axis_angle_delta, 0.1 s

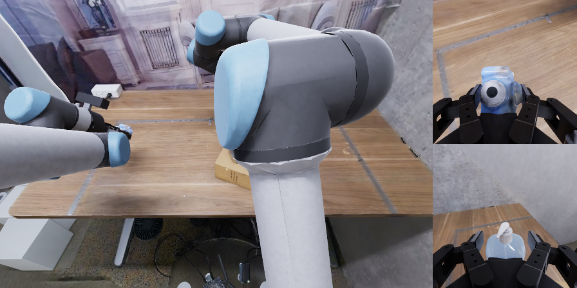R 600 -174 260, -29 -89 -34, -95 31 0, 69. L 524 351 155, 53 -22 -82, -39 -92 -1, 56. Camera 23 14 633, 68 1 -73, -1 -100 -2

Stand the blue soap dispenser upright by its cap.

right position: -0.8 -2.6 3.0; rotation: 0.04 0.13 -0.99 3.7; gripper: 6.9
left position: -0.8 -7.2 2.0; rotation: -0.02 0.01 -1.00 9.0; gripper: 1.6
